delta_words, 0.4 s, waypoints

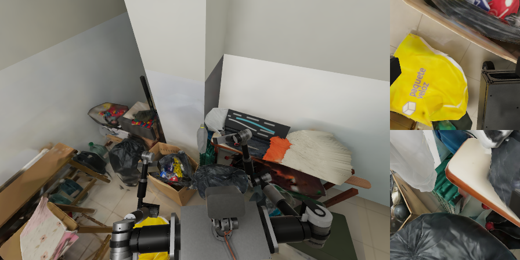R 151 947 689, -17 80 58, 97 3 24, 82. L -358 1178 533, 4 100 -1, 100 -4 4, 82. Camera 1476, -2 77 63, 100 3 0

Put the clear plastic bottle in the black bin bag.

R left 89 up 88 tipaway 11 ccw 3 tipleft 1 L right 0 tipaway 0
